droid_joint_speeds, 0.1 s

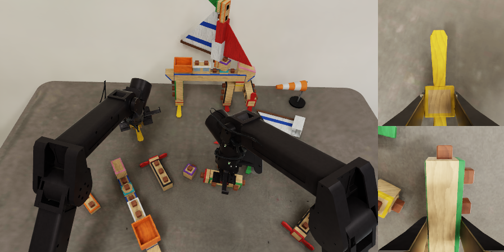R joints 30 120 101 -64 -1 129, 369 -86 62, 3 6 -100, -99 16 -2, 32. L joints -15 141 125 -46 -16 -32, 577 197 52, 48 15 -86, 35 -94 3, 31. Camera 6 11 716, 65 0 -76, 2 -100 1

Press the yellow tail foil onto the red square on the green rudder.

[-0.09, -0.22, -0.03, 0.34, -0.25, -0.45, 1.00, 0.02, 0.04, -0.01, 0.07, 0.00, 0.02, 1.00]
